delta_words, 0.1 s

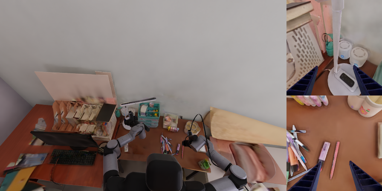R 423 1168 453, -1 91 40, 100 4 -6, 59. L -151 1063 689, -50 38 78, 85 7 52, 75. Camera 1300, 0 73 68, 100 -1 0

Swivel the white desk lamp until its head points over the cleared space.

R right 0 tipaway 0 open 1 L left 1 up 7 away 7 tipaway 2 ccw 2 tipleft 2 open 1
